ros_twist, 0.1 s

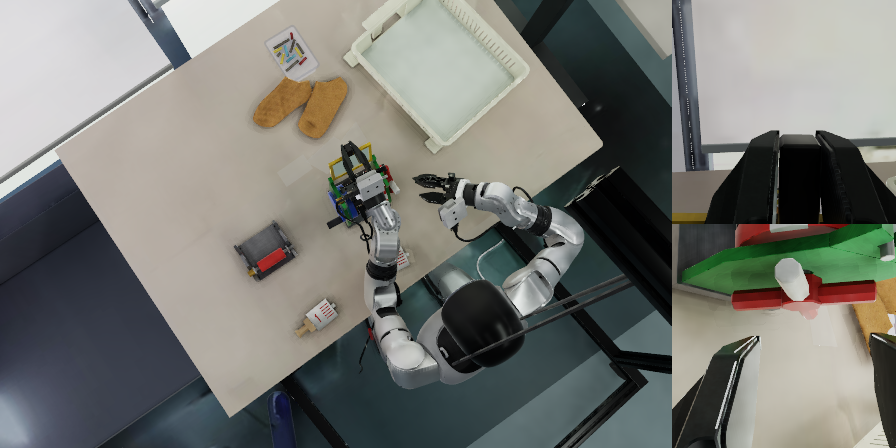R 298 -107 140, 63 60 -49, 64 -5 77, 39. L 442 1 264, 97 -10 20, -10 -99 0, 14. Camera 188 191 1474, 11 -7 -99, -55 -84 0

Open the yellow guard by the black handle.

right_twist: {linear: {x: 0.000, y: 0.000, z: 0.000}, angular: {x: 0.00, y: 0.00, z: 0.00}}
right_gripper: {position: 0.038}
left_twist: {linear: {x: 0.033, y: 0.000, z: -0.013}, angular: {x: 0.00, y: 0.00, z: 0.00}}
left_gripper: {position: 0.009}
